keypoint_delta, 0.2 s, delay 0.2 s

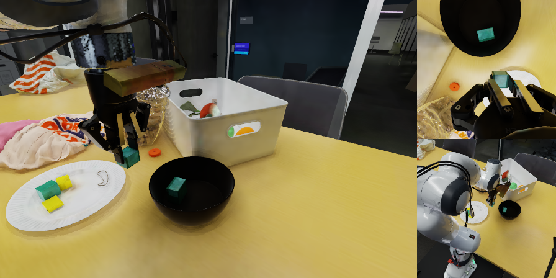R -163 220 353, -1 100 2, -51 1 -86, 34. Camera 332, 0 47 88, 100 -1 0

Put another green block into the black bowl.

R620485476479502468520500523
